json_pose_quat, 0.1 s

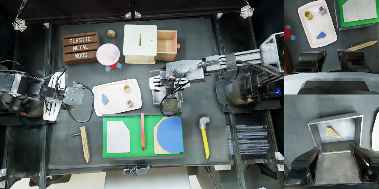R 22 -135 92, 0 -8 -100, 4 100 -8, 65. L -42 221 215, -5 -30 -95, -99 17 0, 22. Camera -168 -18 852, 21 -1 -98, -6 -100 -1
{"right": {"position": [0.022, -0.135, 0.092], "rotation": [0.001, 0.022, 0.999, -0.042], "gripper": 0.065}, "left": {"position": [-0.042, 0.221, 0.215], "rotation": [0.114, 0.636, -0.757, 0.099], "gripper": 0.022}}

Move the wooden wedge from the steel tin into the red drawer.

{"right": {"position": [0.023, -0.142, 0.081], "rotation": [-0.002, 0.021, 0.998, -0.056], "gripper": 0.066}}
